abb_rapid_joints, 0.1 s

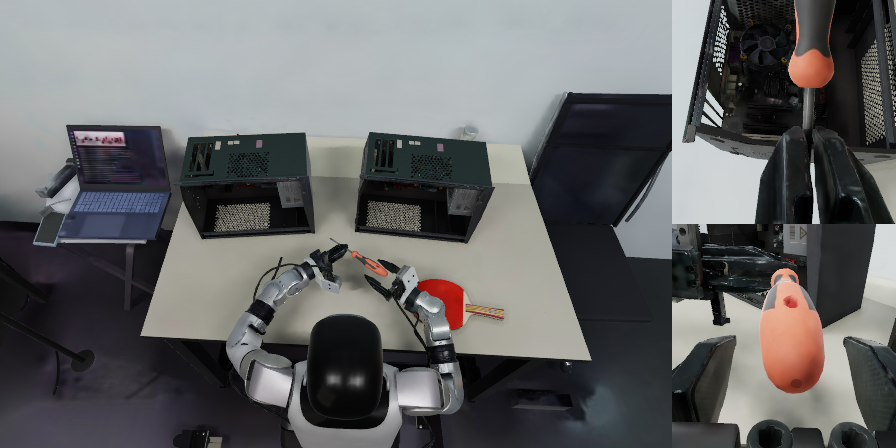R joints -16 -28 1 -10 31 19 41, 322 -70 140, 60 80 -3, 80 -60 -2, 53. L joints -40 37 -30 12 40 -25 -3, 377 12 151, 64 -77 -1, -5 -2 -100, 4. Camera -165 13 1047, 57 2 -82, 6 -100 1
T_ROB_R: MoveAbsJ [-16.1,-27.8,0.6,-10.5,30.9,18.7,41.1], vmax, fine, tool0;
T_ROB_R: g_MoveTo 53.0;
T_ROB_L: MoveAbsJ [-40.0,37.1,-29.6,12.2,40.3,-24.7,-3.2], vmax, fine, tool0;
T_ROB_L: g_MoveTo 4.1;

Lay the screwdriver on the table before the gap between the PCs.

T_ROB_R: MoveAbsJ [-13.6,-29.4,-1.6,-11.8,32.4,17.9,43.1], vmax, fine, tool0;
T_ROB_R: g_MoveTo 55.0;
T_ROB_L: MoveAbsJ [-38.6,34.5,-26.7,12.5,25.0,-23.9,-11.6], vmax, fine, tool0;
T_ROB_L: g_MoveTo 0.0;
